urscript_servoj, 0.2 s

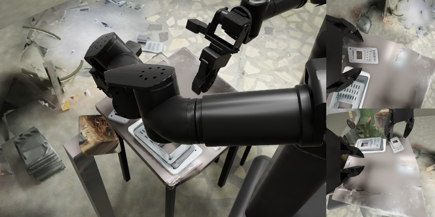R joints -32 -45 59 -123 -138 10 -69, 330 -30 103, 13 40 -91, -27 -87 -42, 30. L joints -79 22 -103 -66 27 34 -51, 538 91 35, 0 -21 -98, -100 2 0, 89. Camera 108 599 873, 30 -52 -80, -87 -49 0
servoj([-0.5658, -0.7883, 1.0259, -2.1466, -2.4109, 0.1751, -1.1994]) # right
rq_move(175) # right
servoj([-1.3785, 0.3842, -1.7987, -1.1451, 0.4694, 0.5919, -0.8966]) # left
rq_move(14) # left

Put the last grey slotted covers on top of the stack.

servoj([-1.3578, 0.3670, -1.8007, -1.1087, 0.4648, 0.5722, -0.8899]) # left
rq_move(15) # left
